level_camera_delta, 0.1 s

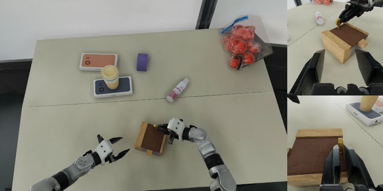R 47 968 315, -88 34 33, 34 -3 94, 7. L -93 945 240, 81 30 51, 53 1 -85, 49. Camera 1058, -2 90 43, 100 2 0

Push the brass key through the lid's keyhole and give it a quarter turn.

R498500498498520501493 L500500500500500500501
